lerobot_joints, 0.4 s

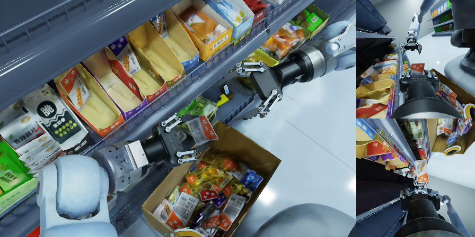R joints -12 23 -51 112 -142 -24 16, 405 -7 704, 30 95 -11, -90 25 -35, 76. L joints 25 -40 15 -91 -25 -19 67, 415 38 640, -10 -91 -40, -87 27 -42, 58. Camera 228 291 1179, 38 -37 -85, -69 -72 0
{"right_j1.pos": -11.6, "right_j2.pos": 22.6, "right_j3.pos": -51.5, "right_j4.pos": 112.0, "right_j5.pos": -141.7, "right_j6.pos": -23.7, "right_j7.pos": 16.0, "right_grip.pos": 73, "left_j1.pos": 24.8, "left_j2.pos": -40.5, "left_j3.pos": 15.4, "left_j4.pos": -90.6, "left_j5.pos": -25.3, "left_j6.pos": -19.0, "left_j7.pos": 66.6, "left_grip.pos": 56}

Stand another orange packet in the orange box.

{"right_j1.pos": -16.8, "right_j2.pos": 22.5, "right_j3.pos": -53.6, "right_j4.pos": 110.6, "right_j5.pos": -151.9, "right_j6.pos": -29.5, "right_j7.pos": 8.3, "right_grip.pos": 74, "left_j1.pos": 24.8, "left_j2.pos": -40.5, "left_j3.pos": 15.3, "left_j4.pos": -90.6, "left_j5.pos": -25.3, "left_j6.pos": -19.0, "left_j7.pos": 66.5, "left_grip.pos": 50}
